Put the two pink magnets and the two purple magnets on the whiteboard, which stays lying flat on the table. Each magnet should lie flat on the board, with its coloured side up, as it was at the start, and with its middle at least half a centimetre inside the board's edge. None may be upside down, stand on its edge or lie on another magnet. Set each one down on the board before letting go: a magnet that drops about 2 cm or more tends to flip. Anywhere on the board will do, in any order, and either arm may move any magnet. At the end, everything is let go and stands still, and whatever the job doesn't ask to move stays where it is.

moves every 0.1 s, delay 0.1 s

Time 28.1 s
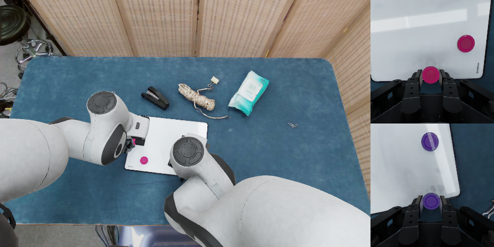C569 R503703283501600504594501466027e544554219 L452704312500600502484502401028e435555237

R500511516496498501490 L511506496
R500512514496498500490 L510507497498501500490
R500510513496498500490 L509507498
R500511510497498500490 L507510499
R500512508497498500490 L505513500
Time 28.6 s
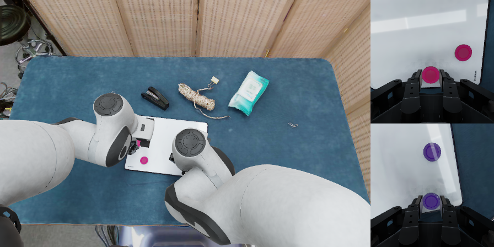C569 R503705287500600502594501466027e544556223 L455704310500600501483501401028e436555237

R500514506497498500490 L504515500
R499512505498497500490 L503513501
R498509506498497500490 L504511503
R498507506499497500490 L504509505
R498505506499497500490 L504507505
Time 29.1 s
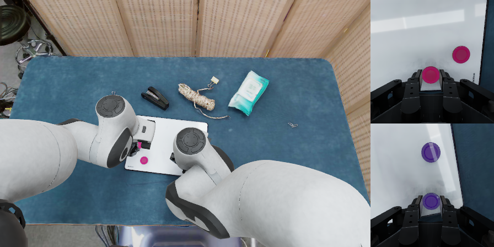C569 R504707287500600501594500465027e544557225 L455706309500600500483500401028e436556238

R498505506 L504507506
R498505506 L504507506
R498504506 L504507506
R498505506 L504507506
R498505506 L504507506
R498505506 L503507506
R498505505 L503505505
R498505505 L502503503
R498504505 L502501502
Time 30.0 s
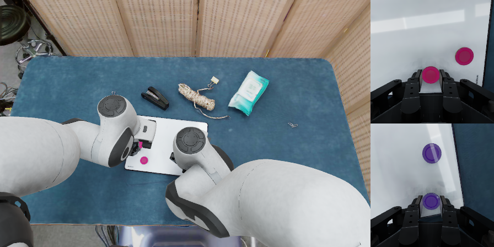C569 R504707288500600501594500466027e544558225 L456708310500600500483500401028e437557239

R499504504 L501500502
R499503504 L501499502
R499503503
R499503503
R499503503
R499503503
R499503503
R500503503
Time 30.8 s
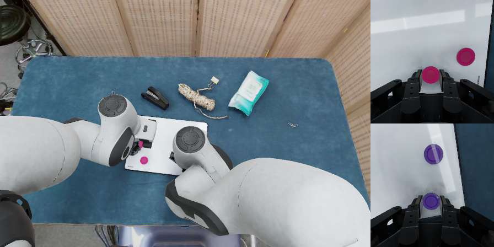C569 R503708288500600501594501467027e544558226 L456708310500600500483500401028e437557240

R500502502
hold
hold
hold
hold
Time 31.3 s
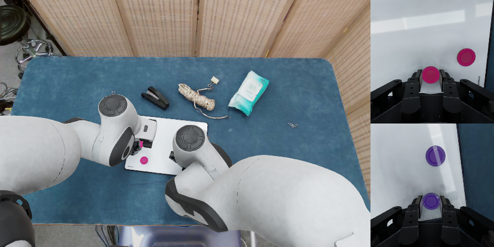C569 R503709289500600500595500468027e544559227 L457708310500600500483500401028e437557240

hold
hold
hold
R500499499500500500524 L500500499500500500523
R500498499500500500524 L500500499500500500523
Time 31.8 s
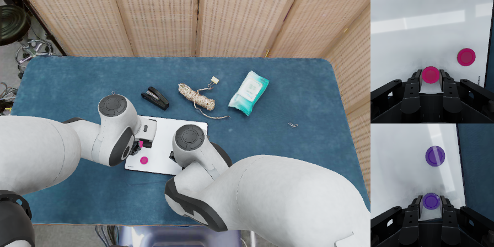C569 R503708289500600500595500468027e544559227 L456708310500600500483500401028e437557240

R500489499500500500524 L500490499500500500523
R500480499500500500515 L499481499500500500515
R502461499500501500507 L497462499500500500506
R504444498 L495444497
R514434498 L487433495
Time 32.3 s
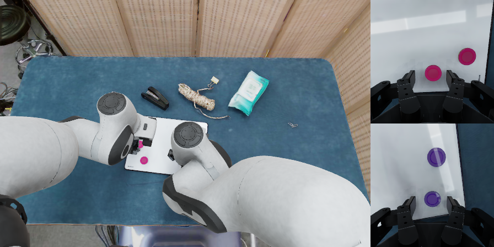C569 R503704290500600499595499468051e544557224 L457704312500600501483501401051e436556237

R523431497 L480429493
R522450494 L483447490
R518471490 L489468487
R511489487 L497486485497502499500
R506499487 L501497484497502498500
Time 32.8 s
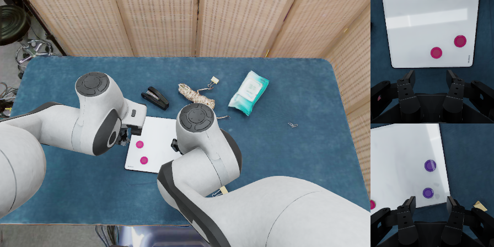C569 R507685292501600501595499468051e546549210 L451685314499600503485502401051e434549224

R504501489 L503500486497502498500
R504500491 L502499488497502498500
R504499493 L502498489497502498500
R504499493 L502497490498502498500
R504499493 L502497490498501498500
R504499493 L502497490498501498500
R504499493 L502497490498501498500
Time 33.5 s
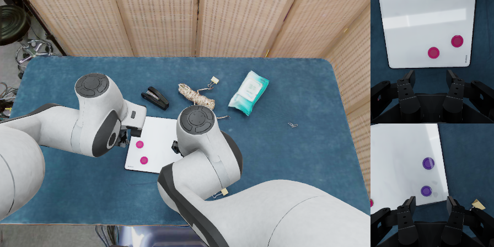C569 R507686291501600500595499468051e546549209 L451686313499600502485502401051e434548223

R504499494 L502497490498502498500
R503498496 L502497490498502498500
R501498498 L501497491
R499498499 L501496492
L501496492
